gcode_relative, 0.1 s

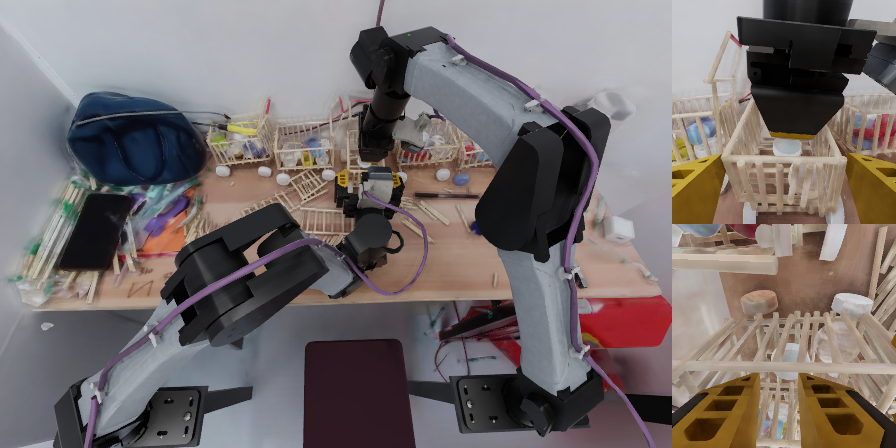R 477 -90 78, 20 8 -98, -98 4 -20, 22. L 412 -83 75, 100 -3 7, -3 -100 0, 80. Camera 48 9 540, 47 -4 -88, -3 -100 3

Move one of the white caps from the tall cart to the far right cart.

T1 G91 G1 X-0.7 Y-0.6 Z-1.5 A-0.1 B0.2 C0.0 S22.7
T2 G91 G1 X0.0 Y0.0 Z0.0 A0.0 B0.0 C0.0 S75.9
